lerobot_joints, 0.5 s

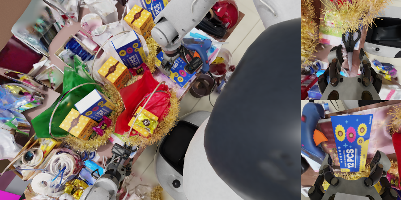R joints 24 -66 -70 -94 -104 -25 -31, 303 -237 58, -29 5 -96, 16 99 0, 118. L joints -7 -33 62 -107 44 -7 5, 248 212 44, 8 -55 -83, -99 -15 0, 48. Camera 219 69 975, 9 -12 -99, -82 -58 0
{"right_j1.pos": 23.6, "right_j2.pos": -65.6, "right_j3.pos": -70.1, "right_j4.pos": -93.8, "right_j5.pos": -104.4, "right_j6.pos": -25.2, "right_j7.pos": -31.3, "right_grip.pos": 98, "left_j1.pos": -6.9, "left_j2.pos": -33.1, "left_j3.pos": 61.7, "left_j4.pos": -106.8, "left_j5.pos": 43.8, "left_j6.pos": -6.6, "left_j7.pos": 4.8, "left_grip.pos": 40}

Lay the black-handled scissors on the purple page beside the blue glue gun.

{"right_j1.pos": 21.8, "right_j2.pos": -66.3, "right_j3.pos": -69.7, "right_j4.pos": -92.6, "right_j5.pos": -104.6, "right_j6.pos": -24.8, "right_j7.pos": -30.9, "right_grip.pos": 98, "left_j1.pos": -6.9, "left_j2.pos": -33.1, "left_j3.pos": 61.7, "left_j4.pos": -106.8, "left_j5.pos": 43.8, "left_j6.pos": -6.6, "left_j7.pos": 4.8, "left_grip.pos": 40}
